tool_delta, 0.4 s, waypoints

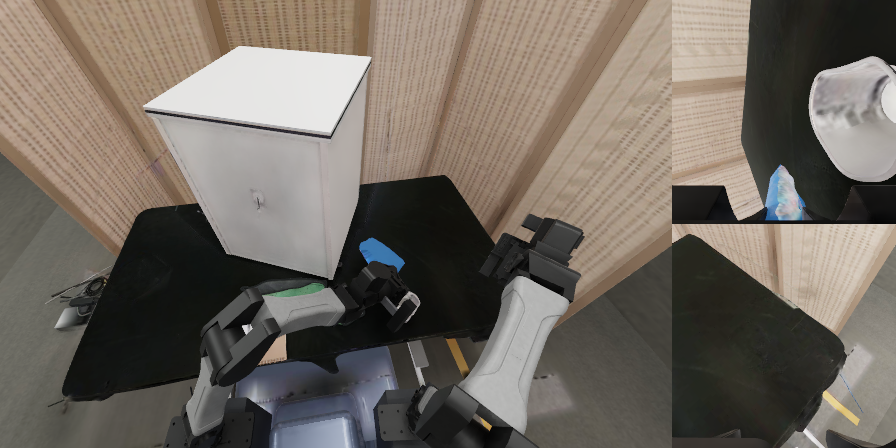R 389 563 312, 44 72 54, 78 0 -63, 74. L 155 699 425, 72 48 50, -39 87 -29, 26. Camera 817, -1 75 66, 100 1 0

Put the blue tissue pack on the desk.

R500500500 L497561498486498500490
